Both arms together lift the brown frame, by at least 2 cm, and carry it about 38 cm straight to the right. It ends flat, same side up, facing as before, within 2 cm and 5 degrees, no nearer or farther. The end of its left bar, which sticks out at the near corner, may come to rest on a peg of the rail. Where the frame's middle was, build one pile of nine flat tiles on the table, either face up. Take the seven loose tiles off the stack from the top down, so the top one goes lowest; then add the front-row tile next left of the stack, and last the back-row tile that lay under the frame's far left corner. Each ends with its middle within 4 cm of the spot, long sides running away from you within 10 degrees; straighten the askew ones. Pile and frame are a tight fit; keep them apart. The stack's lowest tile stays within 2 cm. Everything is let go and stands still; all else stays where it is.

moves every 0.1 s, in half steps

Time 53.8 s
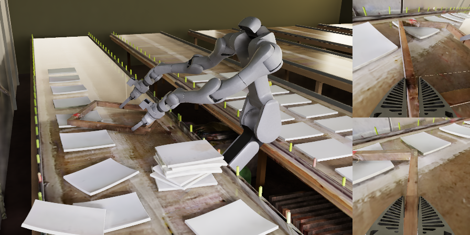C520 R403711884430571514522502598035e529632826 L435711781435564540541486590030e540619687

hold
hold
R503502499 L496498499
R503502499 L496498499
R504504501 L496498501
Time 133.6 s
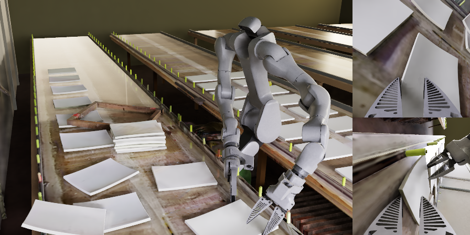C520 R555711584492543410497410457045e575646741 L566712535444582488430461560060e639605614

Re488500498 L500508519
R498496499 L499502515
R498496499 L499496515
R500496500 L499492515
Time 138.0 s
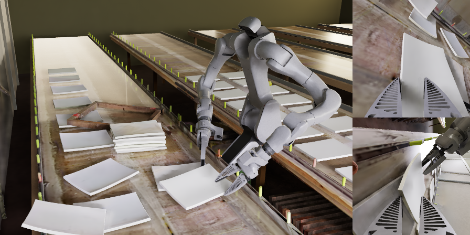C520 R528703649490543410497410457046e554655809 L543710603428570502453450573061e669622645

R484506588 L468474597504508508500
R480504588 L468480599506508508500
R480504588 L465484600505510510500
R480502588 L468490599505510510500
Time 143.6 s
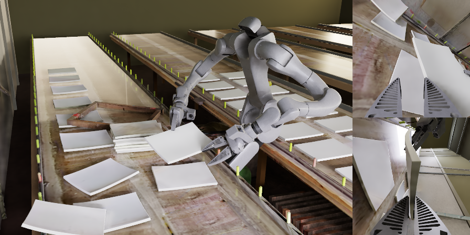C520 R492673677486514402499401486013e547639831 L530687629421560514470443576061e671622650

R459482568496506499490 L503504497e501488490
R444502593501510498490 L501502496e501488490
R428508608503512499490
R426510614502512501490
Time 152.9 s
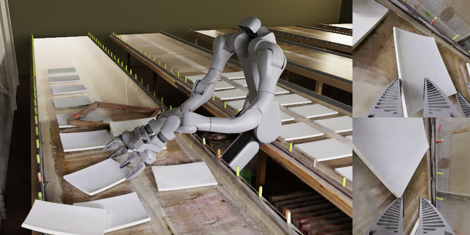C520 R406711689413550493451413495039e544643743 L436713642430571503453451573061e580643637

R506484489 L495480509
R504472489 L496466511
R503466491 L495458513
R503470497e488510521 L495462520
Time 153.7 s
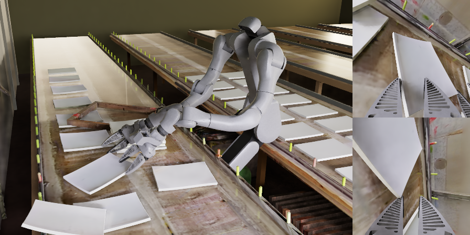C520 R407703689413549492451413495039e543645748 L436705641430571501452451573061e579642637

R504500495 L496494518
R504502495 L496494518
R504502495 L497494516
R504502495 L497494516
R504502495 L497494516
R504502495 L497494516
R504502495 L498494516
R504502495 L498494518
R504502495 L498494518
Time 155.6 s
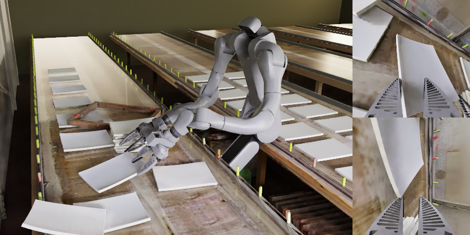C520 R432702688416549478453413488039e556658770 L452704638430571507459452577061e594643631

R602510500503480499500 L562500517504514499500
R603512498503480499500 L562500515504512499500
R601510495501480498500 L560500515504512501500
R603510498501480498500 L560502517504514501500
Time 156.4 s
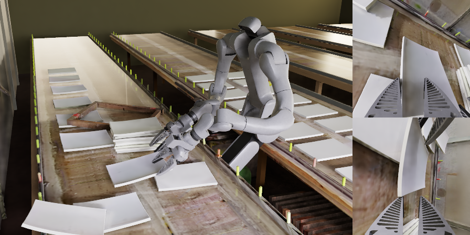C520 R470703687424550458457413476039e572660797 L475704636432571517470451582061e613639625

R581508499500484500500 L550506515504510499500
R562510498500488500500 L540512514503510499500e533470480
R534512499500492500500 L524518510503506499500e519474481
R516514502 L511520506
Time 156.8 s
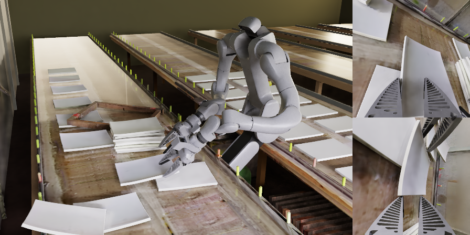C520 R479704687427550453458413473040e576659803 L481706636433571520473451583061e619635623

R503506510 L506510500
R498498518 L507500492
R500472513499500504506 L513476481
R507456505497500508506e518496508 L520458479
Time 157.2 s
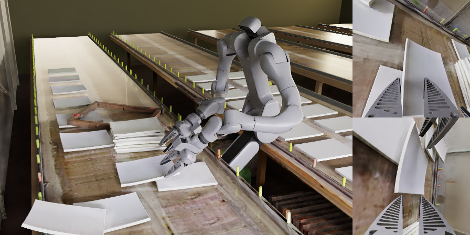C520 R480701689427548452460412473043e577658805 L482704633432571522474450582061e621633621

R532464482493500513500e542498494 L526452475501496504500
R552478461488500517500 L531452471501492509500e558476499
R560510455486500516500 L538460465506486519500e586486520
R551534465488502515500 L542466453508480526500
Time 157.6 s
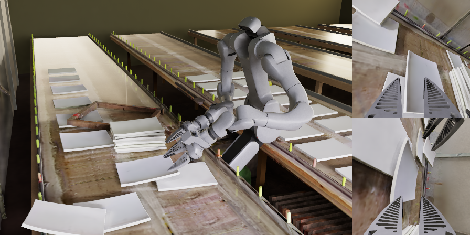C520 R489698681422534448472406480045e585658802 L487691624423562517473445579061e633630623

R534560480495502509500 L546486459507480522500
R518570491 L541490468506482519500
R502550494499502502500 L527492478504488514500
R492530493 L517496487504492508500
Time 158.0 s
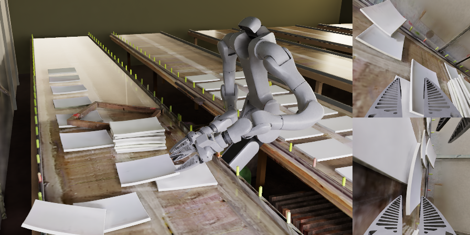C520 R492709679421531448475405482045e589658798 L493689618415552510472440575061e646631631

R493512495 L508498494503496503500
R494500498
R494496500
R496498501
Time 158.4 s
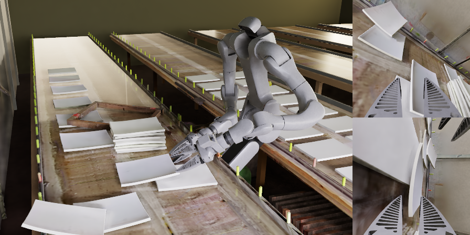C520 R492710678421531448475405482045e589659796 L494689617414551509472439574061e647632632

R496498501
hold
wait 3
R494500498501498496500
R491502495502496494500
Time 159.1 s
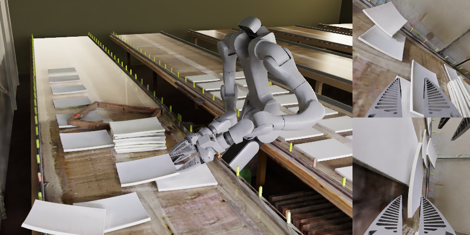C520 R491710677421532447473405482045e589659796 L494688617414550509472439574061e647632632

R484502492
R481504489503498497500
R479504488
R476500485
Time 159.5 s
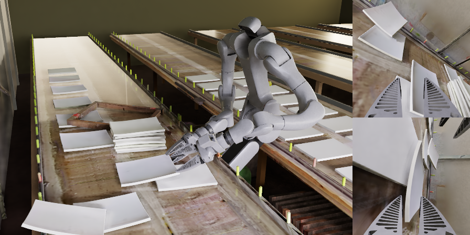C520 R487710675422534447472406480045e585660795 L494688617414550509472439574061e647632632

R479502486
R483502488
R492500493500500500460
R499498497500500500460
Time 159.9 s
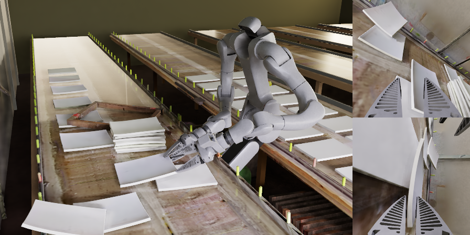C520 R484710673422534447472406481023e583660793 L494688617414550509472439574061e647632632

R500498500500500500476
R500498500500500500479
R500486500500500500479
R499474502499500502479
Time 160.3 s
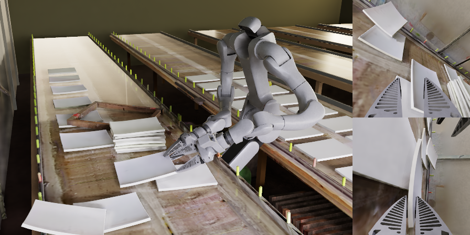C520 R484709673422533446473406481020e583660793 L494688617414550509472439574061e647632632

R500452506498500506490
R503434510497502508481
R505420510495502509483
R505412510492500510484
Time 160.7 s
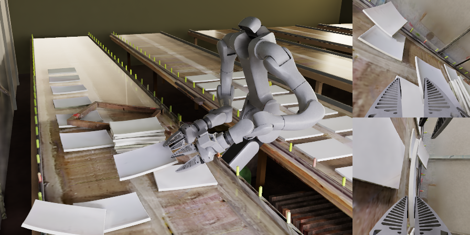C520 R483692673420526446479403485016e583660796 L494688617414550509472439574061e647632632

R503408510492500510484
R505410510495500509484
R504410512495500509490
R501412515494500511490e512496515
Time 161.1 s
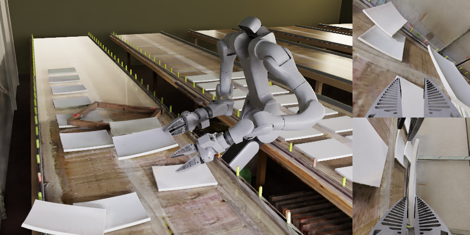C520 R483676674419519444485402489016e582659799 L494688617414550509472439574061e647632632

R494436536495500509490e511492536
R493464557
R485486590
R479500614500498500490
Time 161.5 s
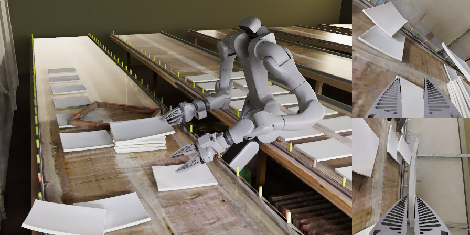C520 R479665688418514444488401493016e582655812 L494688617414550509472439574061e647632632

R477504627
R477506632504496501490
R479506633504494501490
R482506629504494501490e478380624
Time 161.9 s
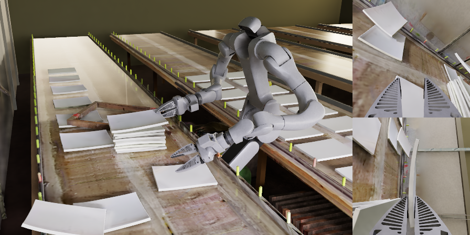C520 R470664715418512444490401494016e575638838 L494688617414550509472439574061e647632632

R487512627506494500490e479368607
R497524624505494498490
R501530619506492496490
R501540617506492494490
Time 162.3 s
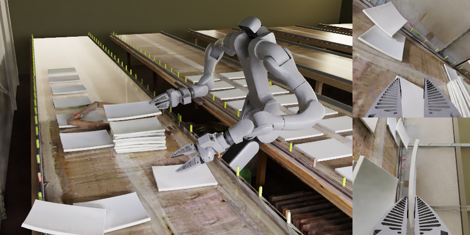C520 R463661741418509443493400494016e571614854 L494688617414550509472439574061e647632632

R511548601507492492490e568436524
R510552605504496489490e602474512
R513558589505502487490
R509530548502500494490
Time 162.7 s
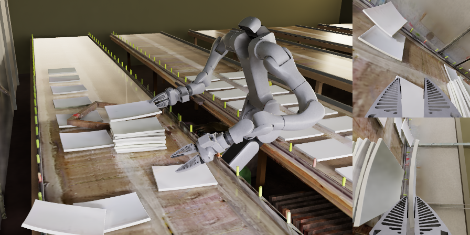C520 R462667757420513441490401492016e581606857 L494688617414550509472439574061e647632632

R506514519
R504506506e511506498
R503502499e510506497
R503504499
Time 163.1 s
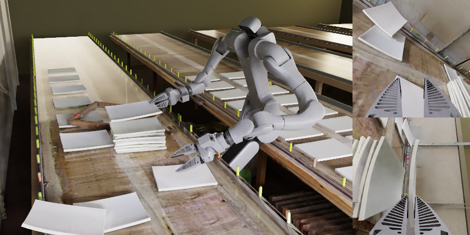C520 R462667759420513441490401492016e583606856 L494688617414550509472439574061e647632632

R505506498
R505506498
R505504498
R503502499
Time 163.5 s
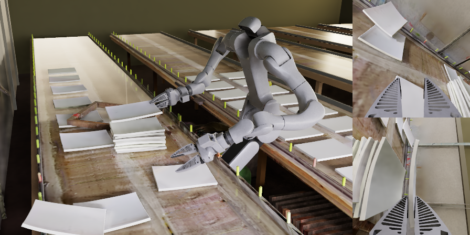C520 R462668759421513441490401491016e583607856 L494688617414550509472439574061e647632632

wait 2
R504512499
R506522500
R501536504
R499550508e493536489
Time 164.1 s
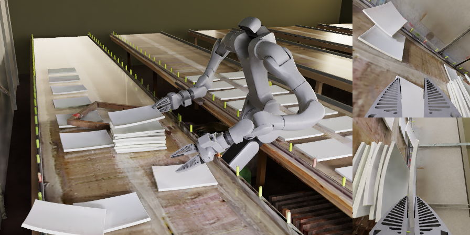C520 R466676759421515440487401491016e582609856 L494688617414550509472439574061e647632632

R491544507e501542485
R486528504
R486518504
R487512502
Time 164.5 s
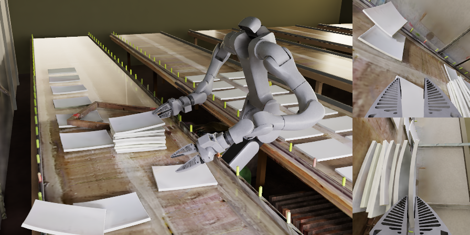C520 R466684760421514440489401491016e582614854 L494688617414550509472439574061e647632632

R490504503503500499516
R491498501506500496516e508494503
R498500499512500485514e510476508
R501500498514500477500
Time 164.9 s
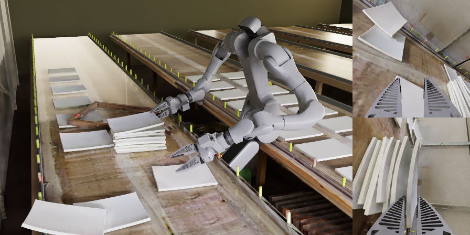C520 R463683760422522442483403486030e583613854 L494688617414550509472439574061e647632632

R509506499515500476500
R509508499516500478500
R516506503511500487500
R522504510505500493500e527490501
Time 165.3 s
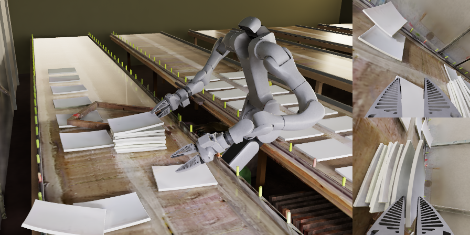C520 R465684759426537444471407477031e584607856 L494688617414550509472439574061e647632632

R529500521e542490500
R537494521
R538476524
R534454525
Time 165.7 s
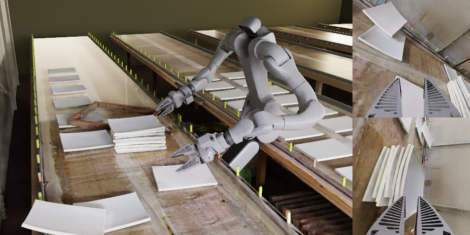C520 R471679763426537444471407477031e593603856 L494688617414550509472439574061e647632632

R537454532501500498533
R539456539501500498533
R533470533501502498517e576488478
R524484523e566508474
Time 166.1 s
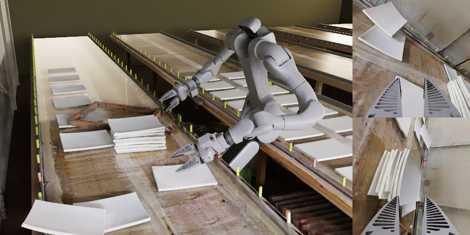C520 R478672769426538444471407476063e606597854 L494688617414550509472439574061e647632632

R504486514
R496492505
R495494502
R496494501
R496494501
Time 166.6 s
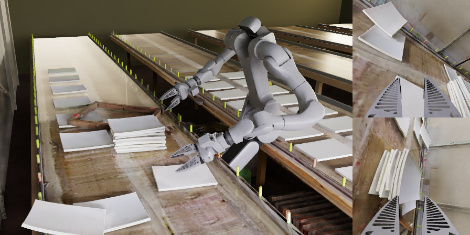C520 R479671770426537444470407477063e609598853 L494688617414550509472439574061e647632632

R496496501
hold
hold
hold
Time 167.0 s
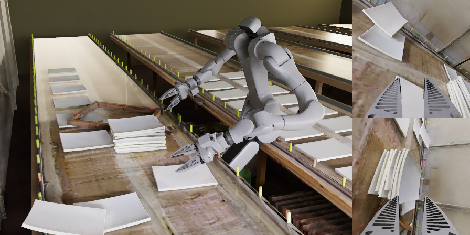C520 R478670770426537444471407477063e609598853 L494688617414550509472439574061e647632632

hold
hold
hold
hold
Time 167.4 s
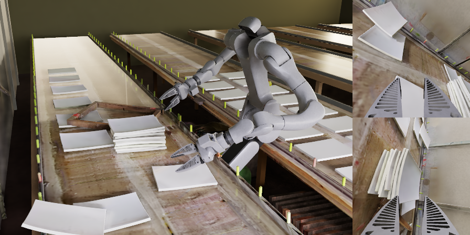C520 R478670770426537444471407477063e609598853 L494688617414550509472439574061e647632632

hold
hold
hold
hold
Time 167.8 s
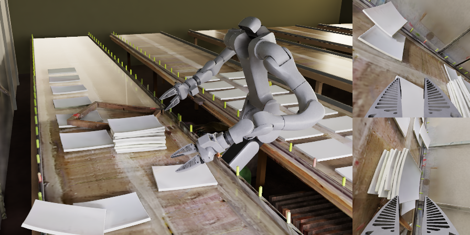C520 R478670770426537444471407477063e609598853 L494688617414550509472439574061e647632632

done
